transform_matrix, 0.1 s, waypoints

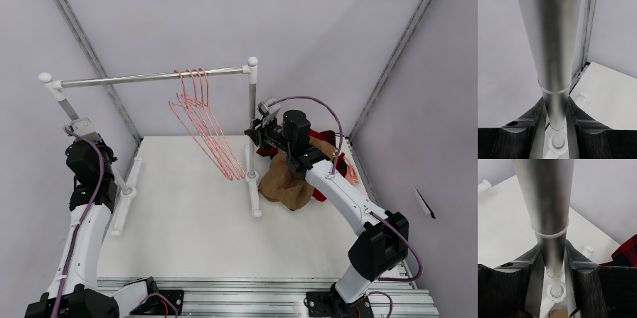R 464 -18 345, 70 70 -10, 71 -70 4, 18. L 382 469 350, 83 55 -8, 55 -83 -6, 19. Camera -75 -2 861, 62 3 -78, 1 -100 -2
right matrix: 0.046 0.709 0.704 0.464 0.100 -0.704 0.703 -0.018 0.994 0.038 -0.103 0.345; gripper: 0.018
left matrix: 0.096 0.550 0.829 0.382 -0.006 -0.833 0.553 0.469 0.995 -0.059 -0.077 0.350; gripper: 0.019

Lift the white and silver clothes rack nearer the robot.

right matrix: 0.056 0.719 0.693 0.462 0.101 -0.694 0.713 -0.019 0.993 0.030 -0.111 0.303; gripper: 0.000
left matrix: 0.126 0.569 0.813 0.377 0.020 -0.821 0.571 0.467 0.992 -0.055 -0.115 0.300; gripper: 0.000
